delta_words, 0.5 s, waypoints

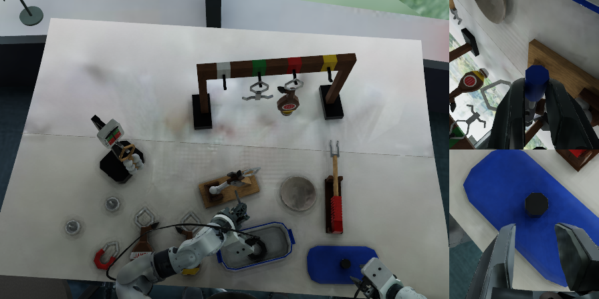R 346 1074 89, -44 76 47, 72 -1 70, 35. L 52 1044 248, 48 64 60, -68 70 -22, 15. Camera 1132, 1 93 37, 100 -1 0

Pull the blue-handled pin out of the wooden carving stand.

R left 38 up 11 away 31 tipaway 12 ccw 8 tipright 9 close 11 L left 55 down 2 near 39 tipaway 0 close 15
